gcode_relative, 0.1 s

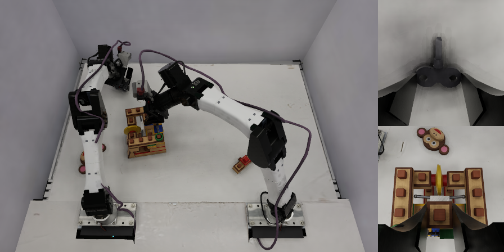R 289 162 210, -16 84 -51, 98 19 1, 31. L 589 337 18, 49 -15 -86, -32 -95 -2, 66. Camera -167 21 965, 49 -1 -87, 0 -100 1

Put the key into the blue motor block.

T1 G91 G1 X0.2 Y-0.1 Z0.3 A0.0 B0.0 C0.0 S0.0
T2 G91 G1 X0.1 Y-0.1 Z3.9 A0.1 B0.0 C0.2 S24.5
